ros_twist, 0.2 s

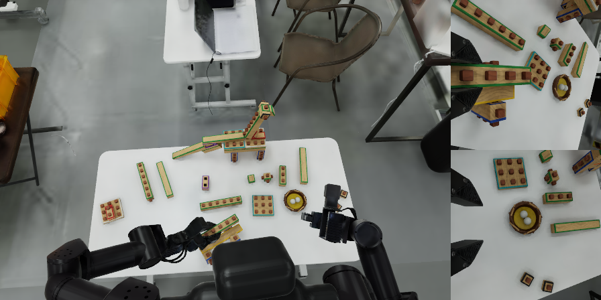R 311 -299 231, 34 -1 -94, -23 -97 -8, 47. L 308 75 145, 32 -62 -71, -89 -46 1, 31. Camera 7 38 1464, 45 -2 -89, -7 -100 -1

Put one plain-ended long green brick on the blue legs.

right_twist: {linear: {x: 0.000, y: 0.000, z: 0.000}, angular: {x: 0.00, y: 0.00, z: 0.00}}
right_gripper: {position: 0.047}
left_twist: {linear: {x: 0.004, y: -0.091, z: 0.005}, angular: {x: -0.02, y: -0.01, z: -0.71}}
left_gripper: {position: 0.000}
